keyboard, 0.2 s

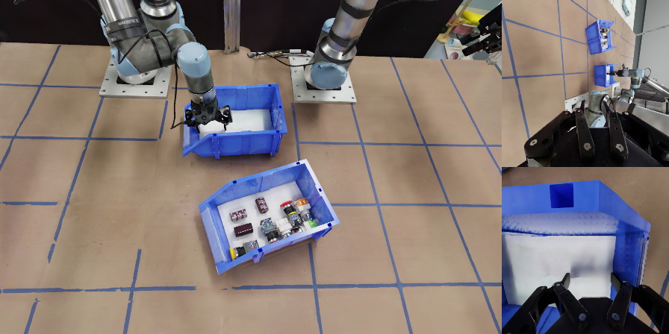R -87 768 573, 9 100 1, -99 9 -10, 86. L 577 426 613, -71 71 -1, -71 -71 -1, 40. Camera 807, 5 87 49, 100 -6 0

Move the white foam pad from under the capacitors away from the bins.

R> d6 r1 w1 x1 L> x1
